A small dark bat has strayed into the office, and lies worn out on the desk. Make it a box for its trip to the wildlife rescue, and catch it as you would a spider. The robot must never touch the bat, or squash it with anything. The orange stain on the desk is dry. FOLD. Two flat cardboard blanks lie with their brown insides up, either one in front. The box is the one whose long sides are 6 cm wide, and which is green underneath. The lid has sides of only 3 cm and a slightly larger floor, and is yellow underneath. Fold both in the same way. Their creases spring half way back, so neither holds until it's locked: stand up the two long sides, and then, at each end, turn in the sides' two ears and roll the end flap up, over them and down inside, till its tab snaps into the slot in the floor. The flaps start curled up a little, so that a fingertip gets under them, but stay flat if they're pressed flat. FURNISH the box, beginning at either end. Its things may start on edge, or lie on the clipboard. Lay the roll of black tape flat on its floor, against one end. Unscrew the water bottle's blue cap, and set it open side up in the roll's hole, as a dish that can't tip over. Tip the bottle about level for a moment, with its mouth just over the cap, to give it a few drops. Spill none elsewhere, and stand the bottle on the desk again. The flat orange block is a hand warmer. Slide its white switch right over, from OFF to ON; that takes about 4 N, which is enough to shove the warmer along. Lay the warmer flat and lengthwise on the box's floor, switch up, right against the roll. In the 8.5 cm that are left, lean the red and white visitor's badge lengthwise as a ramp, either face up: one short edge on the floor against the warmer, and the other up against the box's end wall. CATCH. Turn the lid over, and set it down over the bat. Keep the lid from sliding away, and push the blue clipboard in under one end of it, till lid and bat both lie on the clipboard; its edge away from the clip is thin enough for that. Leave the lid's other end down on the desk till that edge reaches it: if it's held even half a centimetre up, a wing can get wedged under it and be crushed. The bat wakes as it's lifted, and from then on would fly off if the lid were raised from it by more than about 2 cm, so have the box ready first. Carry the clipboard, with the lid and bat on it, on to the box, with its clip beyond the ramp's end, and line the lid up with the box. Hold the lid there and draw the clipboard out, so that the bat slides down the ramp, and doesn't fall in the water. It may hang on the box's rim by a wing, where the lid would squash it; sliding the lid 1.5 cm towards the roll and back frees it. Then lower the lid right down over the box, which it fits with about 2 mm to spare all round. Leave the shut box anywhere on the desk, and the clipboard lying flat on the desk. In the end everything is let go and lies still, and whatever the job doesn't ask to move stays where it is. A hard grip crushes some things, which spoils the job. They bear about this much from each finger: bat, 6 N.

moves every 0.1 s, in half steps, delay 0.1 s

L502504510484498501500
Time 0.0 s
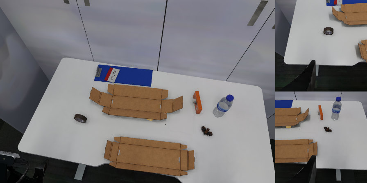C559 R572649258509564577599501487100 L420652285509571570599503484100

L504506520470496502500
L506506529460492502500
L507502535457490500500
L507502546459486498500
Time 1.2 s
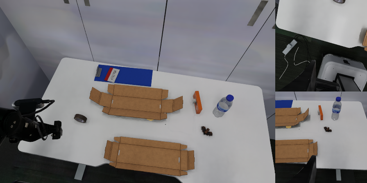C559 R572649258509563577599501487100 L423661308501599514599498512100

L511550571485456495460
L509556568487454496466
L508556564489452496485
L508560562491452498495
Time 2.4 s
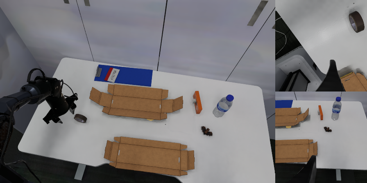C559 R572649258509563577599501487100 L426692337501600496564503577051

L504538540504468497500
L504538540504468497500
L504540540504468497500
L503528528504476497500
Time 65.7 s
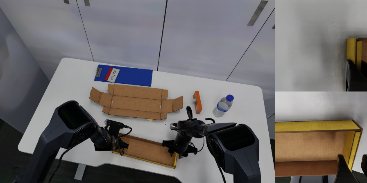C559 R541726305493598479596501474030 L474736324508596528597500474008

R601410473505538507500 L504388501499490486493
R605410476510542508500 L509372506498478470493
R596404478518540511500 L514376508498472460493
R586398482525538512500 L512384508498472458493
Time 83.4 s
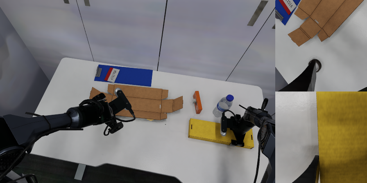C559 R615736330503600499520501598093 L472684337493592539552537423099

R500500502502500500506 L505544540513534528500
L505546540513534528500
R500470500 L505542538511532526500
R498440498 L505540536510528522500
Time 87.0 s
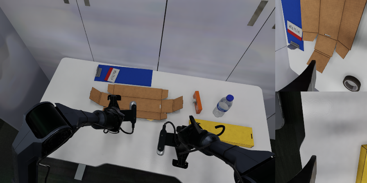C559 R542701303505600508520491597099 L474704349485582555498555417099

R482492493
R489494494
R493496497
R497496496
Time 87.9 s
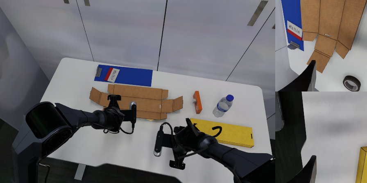C559 R539700302505599510521490597099 L474704349485582555498555417099

hold
hold
hold
L499530506502500500460
L500560512502500502460
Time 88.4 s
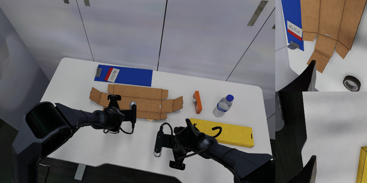C559 R539700302505599510521490597099 L474704350485582555498556417092

L500560508500500502460
L501572508498502500465
L504580509498502498479
L505568507498502498493
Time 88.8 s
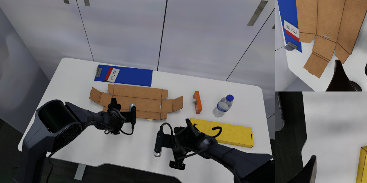C559 R539700302505599510521490597099 L474712352483581557498557418034

L503574506
L503582507497500496500
L503570506
L500558508
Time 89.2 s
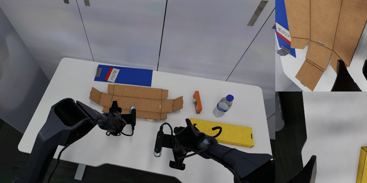C559 R539700302505599510521490597099 L473723354483581557499557418030

L499550516
L498552521
L496556521
L497536515496502499490
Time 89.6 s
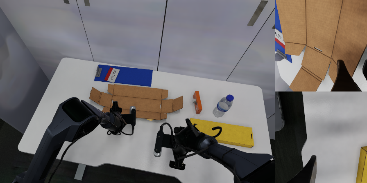C559 R539700302505599510521490597099 L473730358484581557499557418030

L498516511496502499490
L500500508496502499485
L503494507496504501489
L504490509498502498485
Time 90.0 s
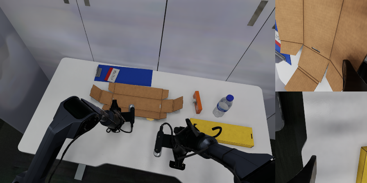C559 R539700302505599510521490597099 L472732361484581556499557418013

L504486511498502498490
L505492507498500498495
hold
L507504464485502497500
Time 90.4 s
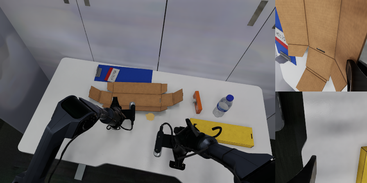C559 R539700302505599510521490597099 L473729363484581557498557418004

L512502433473506497497
L509504427471506497497
L515510410467510498497
L517514399463510499497
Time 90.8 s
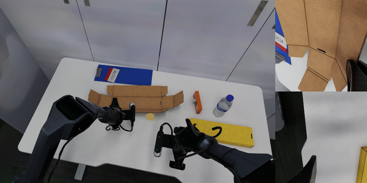C559 R539700302505599510521490597099 L473727358485586549497550413004

L517514409467510498497
L519512407465510498497
L520512401463510499497
L518510411467510500497
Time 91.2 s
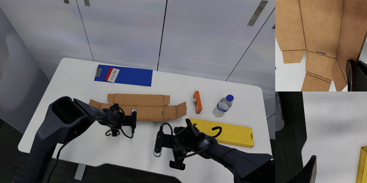C559 R539700302505599510521490597099 L475726346485592535494535406004

L517512407467510500497
L516514399465510500498
L510514411470508502498
R496508513490500502500 L508516405466508504498
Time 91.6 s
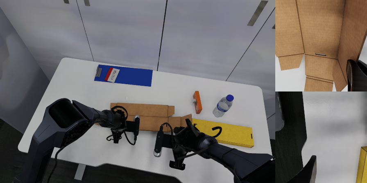C559 R539700302505599510521490597099 L479725334488597521490520403003

R493516526480500504500 L505518397465508507498
R493518526478500504500 L503518406469508506498
R495522519475502507500 L502518404477508506498
R497522517475502509500 L500518402483506507498
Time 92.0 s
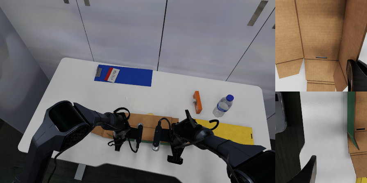C559 R537701307502600504520496598099 L482725323488599508486506401003

R495520517476502511500 L498518403487506507498
R498514509481502508500 L492516426489502506498
R497512505483500507500 L492516438493500503498
R499510504485500507500 L491516443494500503498
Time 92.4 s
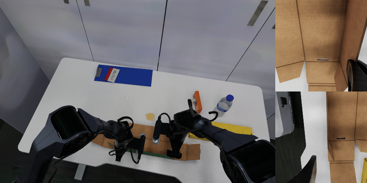C559 R536704310498600494521506598099 L483725312487599504482501402003

R497510507487500507500 L493516444
R499508504487500507500 L495514450
R498508502489500506500 L494514456
R500506500489500506500 L493514461496502503498
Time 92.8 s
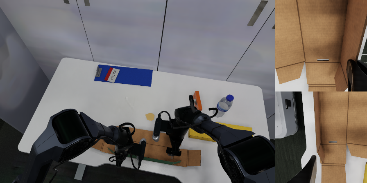C559 R536705312494599490520511597099 L483726306486599503481500402002

R498506500491502506500 L493514463
R498506500491502506500 L493514465
R498506502491500506500 L493514465
R500504500491500504500 L492514469
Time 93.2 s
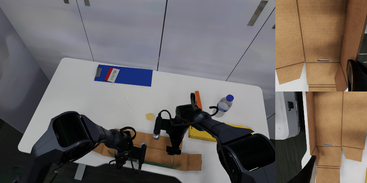C559 R535706313492599487520514597099 L483726303485599503480500402002

R502504498492500501500 L491514475
R501502496492502501500 L492514479
R501502496494502501500 L490514481
R501502496 L490514481
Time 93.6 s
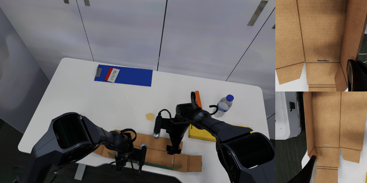C559 R535706313491599486519516597099 L484726302485599503481500402002

R501502496 L495512485
L495512487
L493512487
L494512489
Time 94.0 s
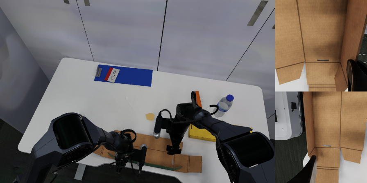C559 R536706312491598484520518596099 L484726301486599503480500402002

L494512489
L494512489
L494512489
L494512489
L494512489
L494512489
L494512489
R503526506496498501500 L497508493
R507554513494498501500 L500502498
R509574515490498502500
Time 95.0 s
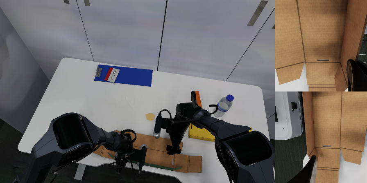C559 R536709313491598482520519596099 L484726301486599503480500402002

R507578517492498501500 L495504495
R506578521494498503500 L495504497
R504578524496500503500 L495504497
R504578520 L495504497
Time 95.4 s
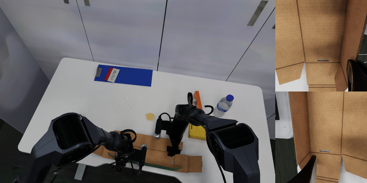C559 R537722314490596475518527595099 L484726301486599502481499402002

R501580516 L495504497
R499558504502500502500 L496504499
R495536497 L498504498
R493514487 L498504498
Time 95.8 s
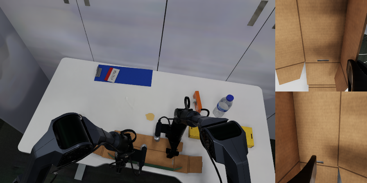C559 R538733315489596473518529594099 L484726301486599502480499402002

R494506477 L498504498
R494486471498500500500 L498504498
R491462475496498501500
R489450476494498501500 L498504498
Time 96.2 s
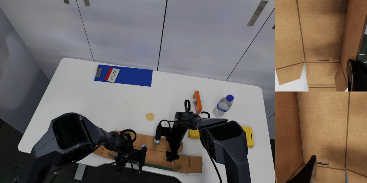C559 R538734311489595472519529594099 L484726301486599502480499402002

R490444469490498502500
R490452457490500502500
R488458447492500501500
R489472455
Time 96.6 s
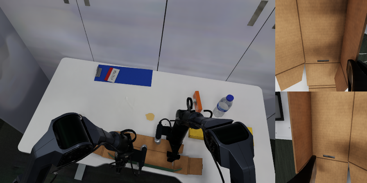C559 R537726309488595470518532593099 L484726301486599502478499402002

R489482453498498498500
R489490451
R489492451
R491496461
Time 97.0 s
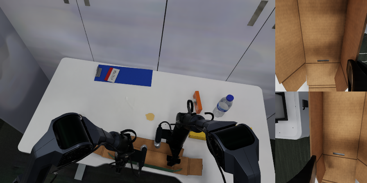C559 R536723304488595471518531593099 L484726301486599502478499402002

R491502465500500498500
R492506469
R494506471502500498500
R494506469502500498500
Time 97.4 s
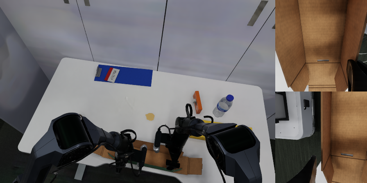C559 R535723300488595472518530594099 L484726301486599502479499402002

R494506467
R492506467502500500500
R494504471
R495502474
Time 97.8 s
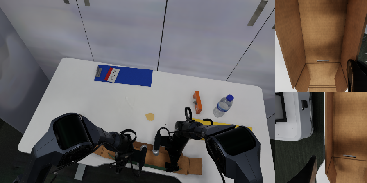C559 R535724299488596475519527594099 L484726301486599502479499402002

R496502476
R496502478496496499500
R496500476496496499500
R497500476496496499500
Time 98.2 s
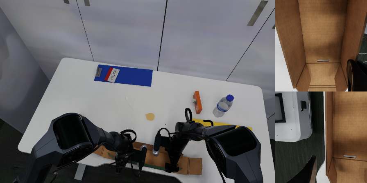C559 R535724298488596476520526594099 L484726301486599502479499402002

R499500482
R500500490
R499500494
R499500496
